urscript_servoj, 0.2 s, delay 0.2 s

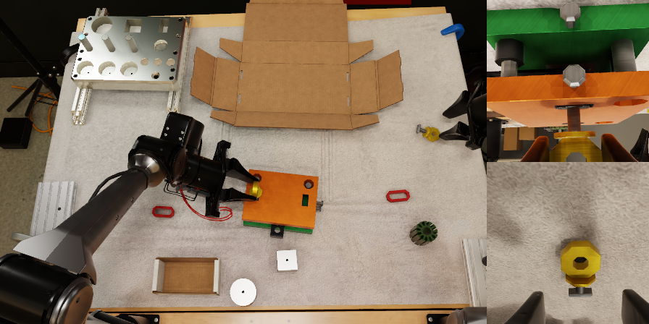R joints -16 111 -79 63 -25 92, 401 -334 61, 13 41 -91, -95 31 0, 46. L joints -17 92 -48 37 51 -108, 262 70 91, -10 -79 -61, 99 -13 0, 30. Camera 11 33 853, 37 6 -93, 0 -100 -7
servoj([-0.2747, 1.9381, -1.3873, 1.1063, -0.4357, 1.6113]) # right
rq_move(139) # right
servoj([-0.3000, 1.6036, -0.8416, 0.6486, 0.8933, -1.8877]) # left
rq_move(179) # left

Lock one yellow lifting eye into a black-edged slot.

servoj([-0.3012, 1.6276, -0.8186, 0.5943, 0.8869, -1.8876]) # left
rq_move(238) # left
